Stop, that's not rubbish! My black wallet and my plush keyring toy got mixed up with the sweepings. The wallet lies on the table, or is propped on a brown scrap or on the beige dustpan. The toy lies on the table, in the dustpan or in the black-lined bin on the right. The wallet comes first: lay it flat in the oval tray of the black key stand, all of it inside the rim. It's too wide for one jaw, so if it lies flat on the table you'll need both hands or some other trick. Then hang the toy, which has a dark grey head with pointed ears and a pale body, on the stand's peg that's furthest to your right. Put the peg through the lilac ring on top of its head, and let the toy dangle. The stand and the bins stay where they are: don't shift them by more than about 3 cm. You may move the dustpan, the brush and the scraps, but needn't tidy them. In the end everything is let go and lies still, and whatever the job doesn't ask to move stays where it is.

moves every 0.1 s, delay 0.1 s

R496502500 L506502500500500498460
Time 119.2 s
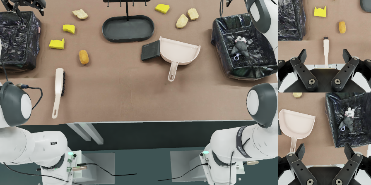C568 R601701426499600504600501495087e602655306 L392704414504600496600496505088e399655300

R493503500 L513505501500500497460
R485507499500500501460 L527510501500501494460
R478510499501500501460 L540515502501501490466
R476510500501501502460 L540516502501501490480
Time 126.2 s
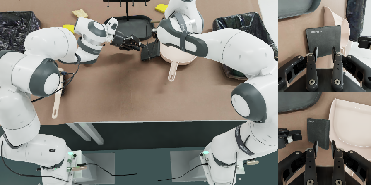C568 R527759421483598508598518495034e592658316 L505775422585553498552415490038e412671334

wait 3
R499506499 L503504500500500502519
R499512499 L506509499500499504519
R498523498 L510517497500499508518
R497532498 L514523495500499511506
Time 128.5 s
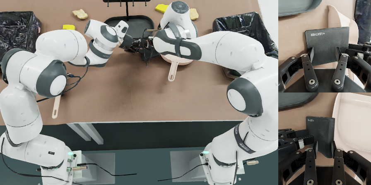C568 R523772420481598508598519494034e590660321 L513782422579561501561421489057e418674336

R498484503501498510500 L498480496498500510492
R501482502501497514500 L495474496499500512492
R505482501502496516500 L492469495499499514489
R508483499503496516500 L489467495499498515500
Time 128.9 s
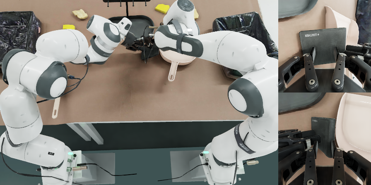C568 R521769421469595507595531493034e591660320 L515777423574567501567426489048e419672333

R508485498504496516500 L486468496500498515489
R506486498504496515500 L484468497500497515492
R499490501505495513500 L480473501502497514493
R494493505506495511500 L476479504502496513500
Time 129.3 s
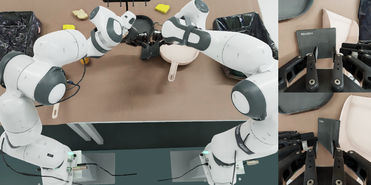C568 R522765422454588509588547495034e593658318 L513768423565576503576435489037e419669328

R491495507506495509500 L475486504502496512500
R491497507505495506500 L474491504501496510500
R492498508504495504500 L476494503501496508500
R493499509504495504500 L478495502501497507500
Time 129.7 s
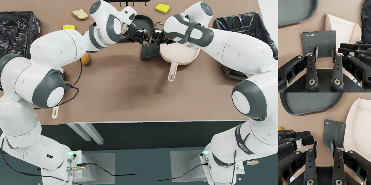C568 R520764423448585511585553499034e593658318 L509765426560580506580441489037e419667326

R492499510504496504500 L479495501501497506500
R493499511503496503500 L480495500501497506500
R493498511503496502500 L480495499500497505500
R492497512503496502500 L479495499500497505500
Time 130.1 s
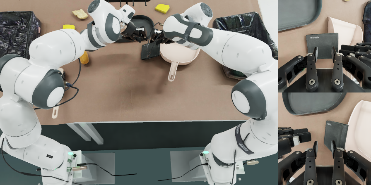C568 R519765424447584512584554501034e593659318 L507765428558581508581443488037e419667326

R493497512503496502500 L480496497500497505500
R494497511503496502500 L482496496500497505500
R495498509502496502500 L484497494500497505500
R496498509502497502500 L485497493499498505500
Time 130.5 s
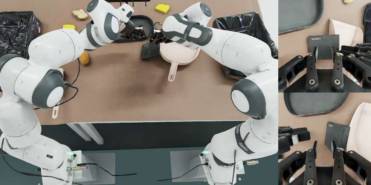C568 R518764424446583512584554502034e593659319 L506764429558581510581443489037e418667325

R496498508502497502500 L485497492499498505500
R496498508502497502500 L485497492499498505500
R496497508502497502500 L485497492499498504500
R496498508502497502500 L485497492499498504500
R496498508502497502500 L485498492499498504500
R496498508502497502500 L485498492499498504500
R496498508502497502500 L485498492499498504500
R496498507502496502500 L485498492499498504500
R496498507501497501500 L485498492499498504500
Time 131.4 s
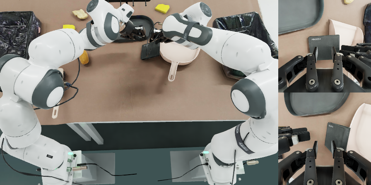C568 R518764425446583513584554504034e593659319 L506764429558581510582443488037e418667325

R497498505 L486498492499498504500
R498499503 L490498492499498503500
R499499502 L494498493
L497500495
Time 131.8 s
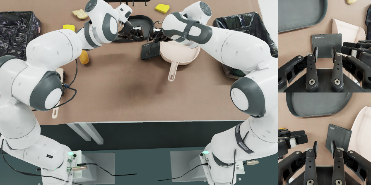C568 R517764426445583513584555504034e593659320 L503763428556582510583445490037e417666323

L498501497
L499502498
L499502499
hold
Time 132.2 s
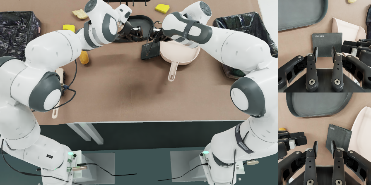C568 R517764427445583513584555504034e593660320 L502763427555583510583446491037e417665323

hold
hold
hold
hold
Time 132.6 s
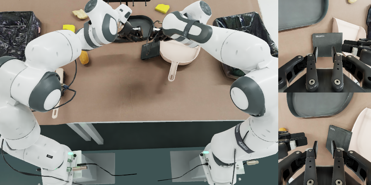C568 R517764427445582512583555505034e593660321 L502764427555583510584446491037e417665323

hold
hold
hold
R503499498500501497500 L501501499499501498509
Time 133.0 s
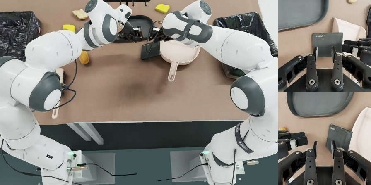C568 R517764427445583512583555505034e593660321 L502764427555583510584446491037e417665323

R505499497499501495500 L501503498499501496509
R509497495498503488500 L503507496498502492509
R512495493496505483500 L505509494497503487500
R514492490496507479500 L506512494497504483500
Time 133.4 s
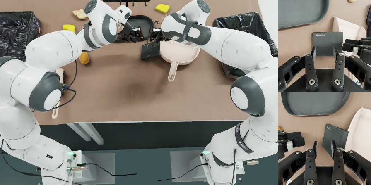C568 R520765426454588511589545506034e592660321 L502765426558581509581443492046e417665323

R515489488496507478500 L507514494496505480500
R517488487496507477500 L509515496497505479500
R518487487496507476500 L511516497497505479500
R515492489497507479500 L513519500498504481500
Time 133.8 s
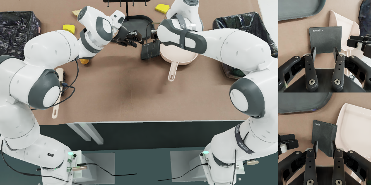C568 R525764423479597508598521501034e592659320 L503769422571570503570429492047e415666326

R510497491497507481500 L514522501498503482500
R503509495498506486500 L515527504499502485500
R496517498499505490500 L515530505500502488500
R493518501500504494500 L514522507501501490500
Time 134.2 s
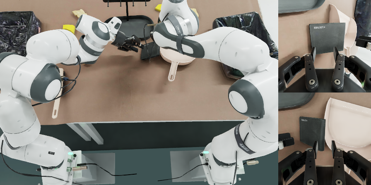C568 R529764421496600507600504498034e590660321 L504778420578562499562422493047e415669331

R492519502500503496500 L514516510502500491500
R492518503500503497500 L515511512503500492500
R493511503501503498500 L513505514503500492500
R492510502501503499500 L514503515503499493500
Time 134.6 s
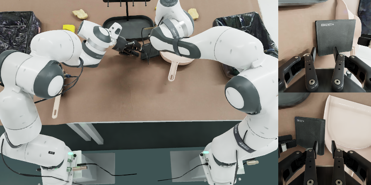C568 R528770421500600505600500497034e589662324 L505784418579561497561421493047e416672334

R491509502502503500500 L514501516503499493500
R489508502502503500500 L516500516503499493500
R487507503502503500500 L517500517503499493500
R487506504503503501500 L517500517503498494500
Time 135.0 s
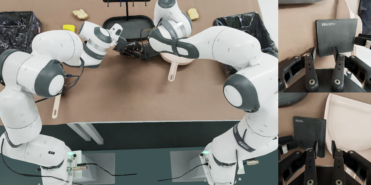C568 R527773421501600504600499497034e588663326 L506785418580560496560420493047e416673335

R486506505503502501500 L517500517503498494500
R486506505503502501500 L518499516503498494500
R488504504503503501500 L517499516503498494500
R488504504503503501500 L516499516503498494500
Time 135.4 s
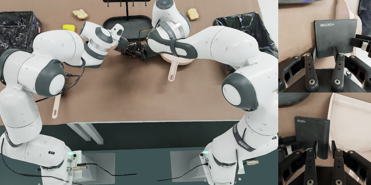C568 R525774421501600504600499497034e587663327 L508785418580560496560420493047e416673336

R489503504503503500500 L516499516503498494500
R490502504503503500500 L515499516503498495500
R491501504502502501500 L514499516504498495500
R492501503502502501500 L513499516503498495500
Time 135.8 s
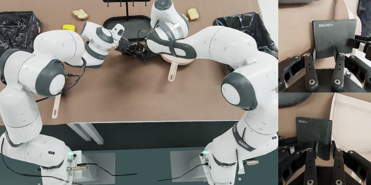C568 R524775421501600505600499497034e587664327 L509785418580560497559420493047e416673336

R493501503502502501500 L513499515503498495500
R493500502502502501500 L513499515503498495500
R493500502502502501500 L513499515503498495500
R493500502502502501500 L512499515503498495500
R493500502502502501500 L512499515503498494500
R493500502502502501500 L512499515503499494500
R493500502502502501500 L512499515503499495500
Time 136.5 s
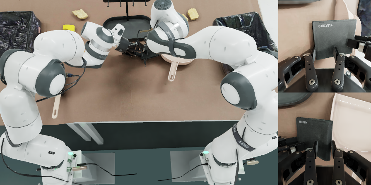C568 R524775421501600505600499496034e587664328 L509785418580560497559420493047e416674336

R494500501 L512499515503499495500
R496501501 L512499515503499495500
R498501500 L512499515503499495500
L512499515503499495500
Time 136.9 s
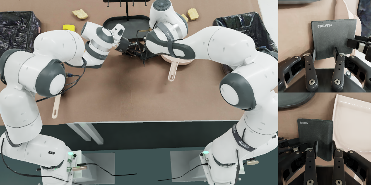C568 R523775422501600506600500495034e586664327 L509785418580560497559420493047e416674336

L512499514503499495500
R498501499 L510499511502499496500
R497501498 L507500506501499497500
R498501498 L504500503
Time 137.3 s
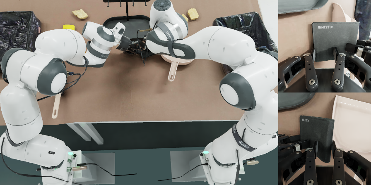C568 R523775422501600507600500495034e586664327 L511785422582557499557418492047e417675338

R498501498 L502500501
R499501499
R499501499
R499501499
R499501499
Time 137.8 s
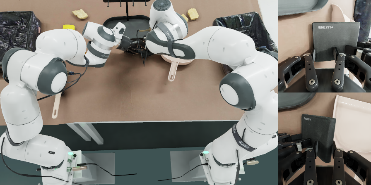C568 R523775422500600507600500495034e586664327 L512785422583556500556418492047e417676338

R499501499
R499501499
hold
hold
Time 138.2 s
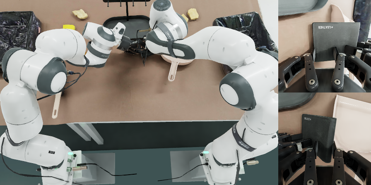C568 R523775422500600507600500495034e586664328 L512785422583556500556417492047e417676339

R499500499500500502500
R499499499500500505500
R498497499500500510500
R499496499499500515500
R500495497499499519500
R501494495500498521500 L500500498
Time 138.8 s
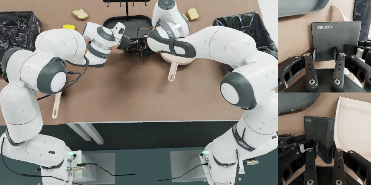C568 R521775424489599506599512492034e588664328 L511785423583556500556417492047e416676339

R502493493501498522500 L497499498
R503493492501498521500 L493499499
R502493491502498521500 L484496499
R502494491502499520500 L476493499
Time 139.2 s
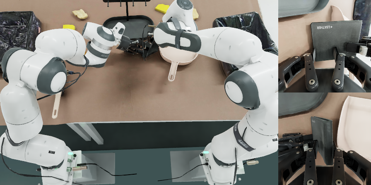C568 R519775425466594504593535492034e591663327 L511785423583556500556417492047e416676339

R502495491502499519500 L464485499500500501500
R504495492502499518500 L455478496499500502500
R506495493503499514500 L456477492499501503500
R506495494503499511500 L451473487499501505500
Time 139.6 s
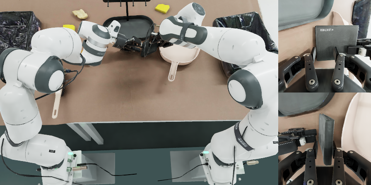C568 R518775424448585504585553490034e593663327 L504782426584555503555417492047e413674338

R505495494503499510500 L448472484499500507500
R504495494503499510500 L448473482498500508500
R505495494503499507500 L445473481497499509500
R506496494503498505500 L443473480496498510500
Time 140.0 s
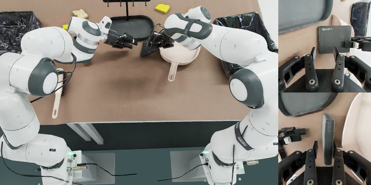C568 R518774424440580505579560490034e594662327 L493775427582558504558419490047e410669332

R505496494502498503500 L445474480496497509500
R504496494502498502466 L444474480495497509500
R504496494502498502466 L443475479495496510500
R505496494502498502468 L445477479495496510500
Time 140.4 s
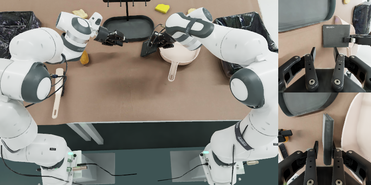C568 R518774424439579506578562490016e594662327 L480769426578563506563423492047e407664324

R505496494502498502484 L444477479495496509500
R506496494502498501488 L444477478495496509500
R506496494502498501488 L445478478496496509500
R506496494502498501488 L444478478496496509500
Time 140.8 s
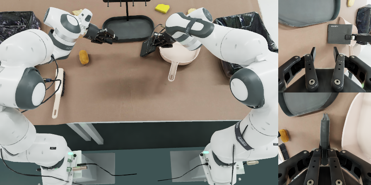C568 R517774424438579506578562490011e594662327 L467763426573567509568427494047e405661317

R506496494502498501490 L444477477495495509500
R506496494502498501490 L446478477495495509500
R505494494502498501490 L445478476495495509500
R505492494 L445479476495495509500
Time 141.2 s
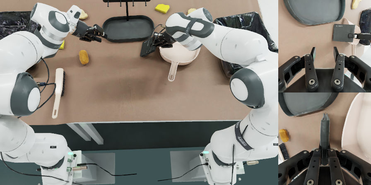C568 R518774424438578506578562491011e594662327 L454757425569572511572431496047e403658310

R504491495 L447481476495495509500
R502484495 L450482476496495508500
R500479495501499502490 L454484477496495507500
R500479495 L465488477495496506500
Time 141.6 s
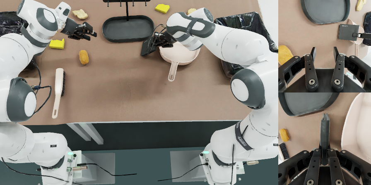C568 R518773424438578506578563491011e595662326 L442752424564575513576435498047e401657305

R497477497501499505490 L474492478495496505500
R495478500501499508490 L482495479495497504500
R495481500501499508490 L486497479495497504500
R494483502501498509490 L486498480495497504500
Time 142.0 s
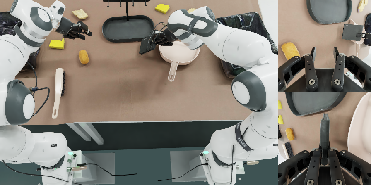C568 R516768424434575507574567492011e595661324 L439751423563576513577436498047e401656303

R493484504501498510490 L486498480495497504500
R492485505501498510490 L487498480495497503500
R492485507501498510490 L487497480496497503500
R492487507501499509490 L487497480496497503500
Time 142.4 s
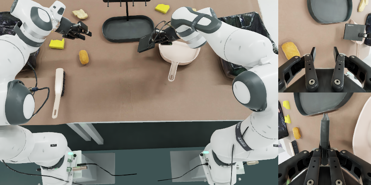C568 R515765425428569508569572492011e596661324 L439751423563577513577437499047e401656303

R491488508501499509490 L487497480496497503500
R490489508501498509490 L487497481496497503500
R492492507501498507490 L487497481496497503500
R494494507501498505490 L489496483496498503500
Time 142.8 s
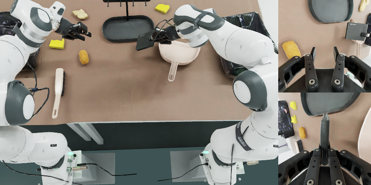C568 R514763425424564508564576493011e596661325 L438751422562577512578437500047e401656302

R495495506501498504490 L491495485497498502500
R495495506500498504490 L491496487497498502500
R495495505500499504490 L491496488497498502500
R495495506500499503490 L492496488497498502500
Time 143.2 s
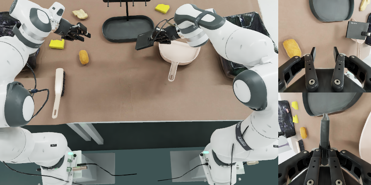C568 R513763426423564508563577493011e596661325 L438751421562577512578437500047e401656301

R496496505500499503490 L492496488497498502500
R496496505500498503490 L492496488497498502500
R496496505500499503490 L492496488497498502500
R496496505500499503490 L492496488497498502500
R496496505500499503490 L493496490
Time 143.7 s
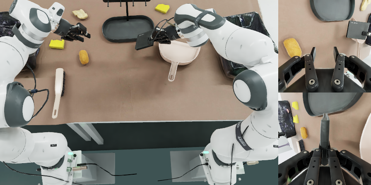C568 R513763426423564508563577493011e596661325 L437751420562578511578438502047e401656300

R496496505500498503490 L495497492
R496496505500498503490 L498498495
R497497505 L500500498
R497498504
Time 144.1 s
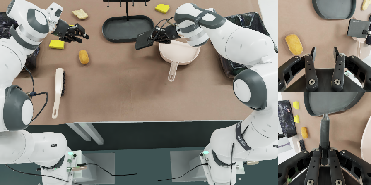C568 R513763426423563508562578493011e596661326 L436750418561578511579438503047e401655298

R498498504
R498498503
R498498502
R498498502
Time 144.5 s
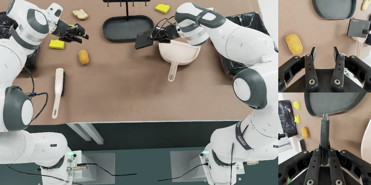C568 R513763427422562507562578493011e596662326 L436750418561579511579438503047e401655298

R498498501
R498498501
R499498501
R499498502
R499498502
R499498501
R499498501
R499498501
R499498501
R494499505
R490501508501499502490
R478504517501499503490
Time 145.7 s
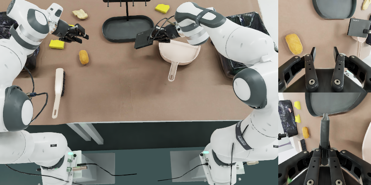C568 R512762427422562507561579494011e596663328 L436750418561579511579439503047e401655298

R469507524501498505490
R473508522501499504490
R470511526501499504490
R467512529501499503490
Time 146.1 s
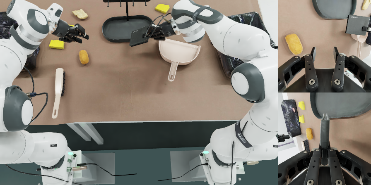C568 R505763432418557505557582495011e596666334 L436750418561579511579439503047e401655298

R471510526
R468511529502499502490
R467512531502498502490
R475511525
